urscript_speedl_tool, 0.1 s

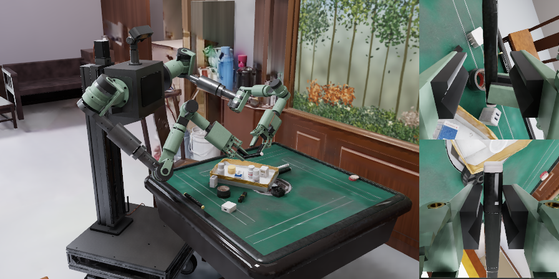R 151 693 1686, 77 64 -3, 48 -55 68, 15. L 211 654 1689, -48 54 -69, -69 -72 -9, 34. Camera 866, 0 34 94, 100 0 0

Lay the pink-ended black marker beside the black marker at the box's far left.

speedl(in_tool([0.000, 0.000, 0.000, 0.00, 0.00, 0.00]), a=5) # right
rq_move(226) # right
speedl(in_tool([0.007, 0.000, 0.103, 0.00, 0.00, 0.00]), a=5) # left
rq_move(130) # left
